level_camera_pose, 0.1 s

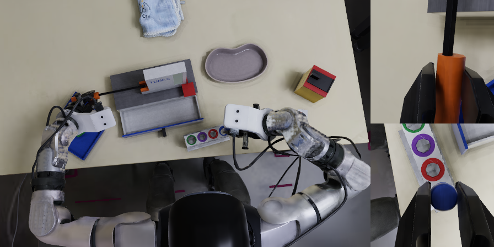R 106 784 108, -64 77 6, 11 2 99, 16. L -243 847 201, 24 66 71, 15 70 -70, 18. Camera 921, 0 99 15, 100 0 0
R527696277436577506511502599016 L439712300524566571515570430018

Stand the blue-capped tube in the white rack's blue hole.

R527696278436577508513500599000 L439712300524566571515570430000
